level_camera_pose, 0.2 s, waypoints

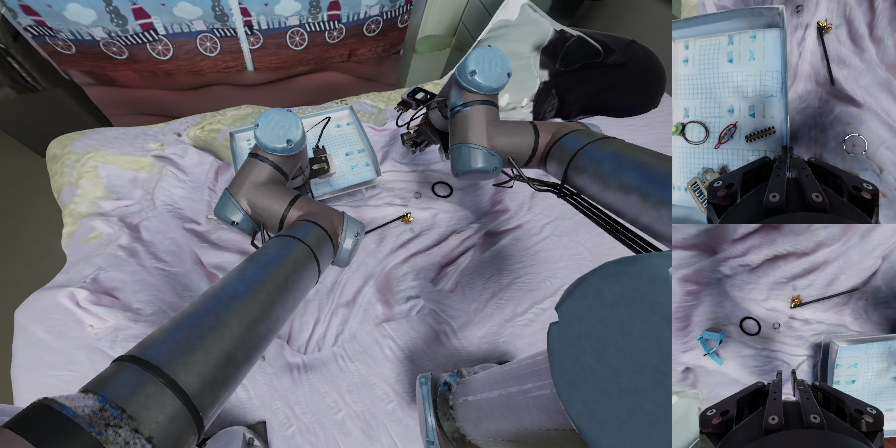R 209 602 486, -6 95 30, -98 0 -21, 16. L -96 645 355, -4 99 16, 27 16 -95, 3. Camera 785, 0 91 41, 100 0 0
R552650372494595530402500479016 L476661339496599516527516405003

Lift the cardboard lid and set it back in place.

R552650372493595530402500479016 L468661336496599516526516405000
